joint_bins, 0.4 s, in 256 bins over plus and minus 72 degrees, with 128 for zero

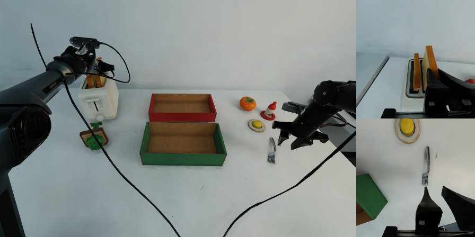R joints -10 96 -70 0 62 13, 333 -357 103, 9 -3 -100, -42 -91 -1, 35. L joints 1 121 -113 31 29 -29, 620 356 234, 83 26 -49, 22 -97 -14, 14. Camera 15 32 512, 73 -2 -68, -1 -100 2

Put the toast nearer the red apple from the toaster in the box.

128 128 128 128 128 128 89 127 133 100 117 149 142 14
